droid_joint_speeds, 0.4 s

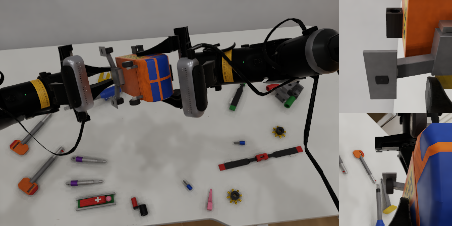R joints 22 115 -58 -69 -54 -17, 358 22 290, 25 91 -32, 67 8 74, 68. L joints -6 117 -50 65 -57 29, 403 104 240, 48 -80 -35, -67 -8 -74, 18. Camera 19 24 718, 51 -6 -86, -11 -99 0

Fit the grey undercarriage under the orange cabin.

[0.00, 0.00, 0.00, 0.00, 0.00, 0.00, 0.43, 0.00, 0.00, -0.01, 0.00, 0.00, -0.01, 0.70]
